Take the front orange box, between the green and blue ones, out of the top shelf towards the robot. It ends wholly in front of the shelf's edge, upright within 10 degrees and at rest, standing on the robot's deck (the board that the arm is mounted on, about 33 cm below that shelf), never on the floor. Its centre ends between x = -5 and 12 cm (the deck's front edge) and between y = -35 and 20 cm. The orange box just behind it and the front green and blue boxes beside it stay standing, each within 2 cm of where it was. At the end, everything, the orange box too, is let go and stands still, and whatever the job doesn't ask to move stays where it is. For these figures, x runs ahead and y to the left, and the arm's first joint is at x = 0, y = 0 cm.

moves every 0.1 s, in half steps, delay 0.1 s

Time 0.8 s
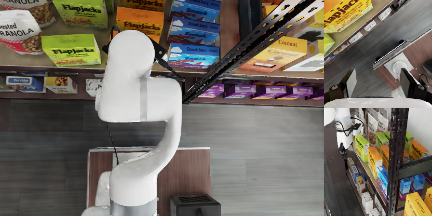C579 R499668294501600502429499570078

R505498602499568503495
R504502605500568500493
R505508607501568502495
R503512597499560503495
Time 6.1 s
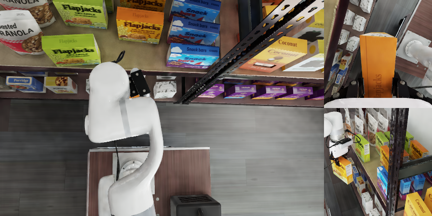C579 R485691275500600499451501587041

R443572414500448500500
R443574418501448502500
R445576419503448501500
R450578419502448499500
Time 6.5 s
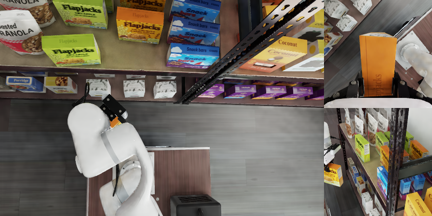C579 R473706259500600500424501565041

R455580417500450500500
R461582415500452500500
R471582412500452500500
R478582409500454500500
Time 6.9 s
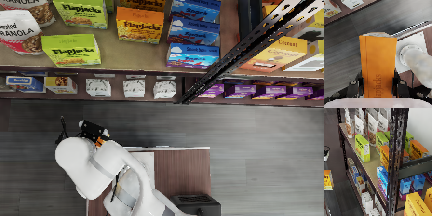C579 R464723242501600500405501532041

R488584412500460500500
R497588414500464500500
R504598433501474502500
R505608452501480502500
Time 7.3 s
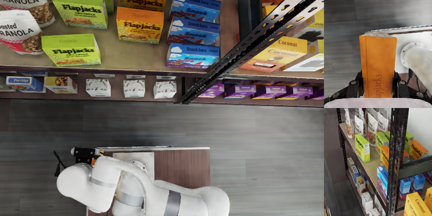C579 R461742223501600500400501505041

R504592474500488500500
R505576491
R503550497
R504530498
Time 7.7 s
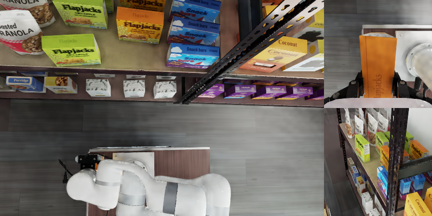C579 R462761218501600500400501498041

R500518500
R500516500
R500510500
hold
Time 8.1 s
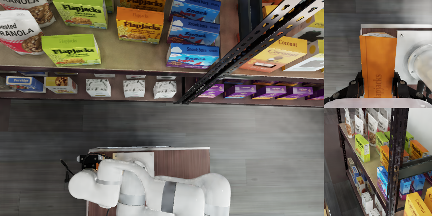C579 R462764218500600500400500498041

hold
hold
hold
R500500500500500500540
R500500500500500500540
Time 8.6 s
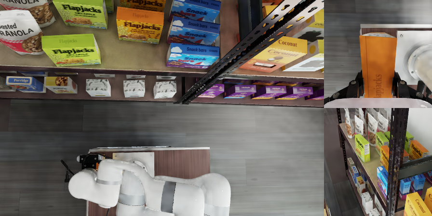C579 R462764218501600500400501498046

R500498500500500500537
R500496500500500500518
R500482500500500500507
R500468500
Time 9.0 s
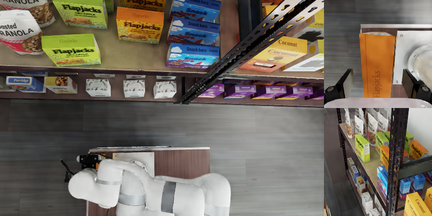C579 R462763218501600500400501498089

R497436503
R496410506
R487402516
R486406528
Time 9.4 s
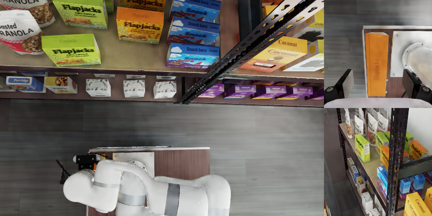C579 R461746220500600500400500497089

R488436527
R488464523
R496486511
hold
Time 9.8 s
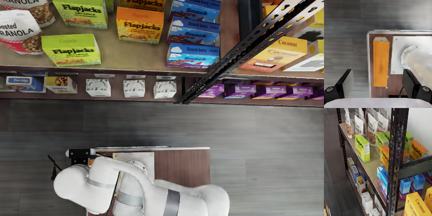C579 R459737225500600500400500498089

hold
hold
hold
hold
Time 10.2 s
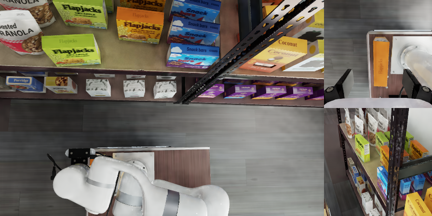C579 R459737225500600500400500498089

hold
hold
hold
hold
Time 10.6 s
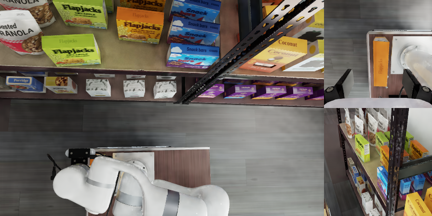C579 R459737225501600500400501498089

hold
hold
hold
hold
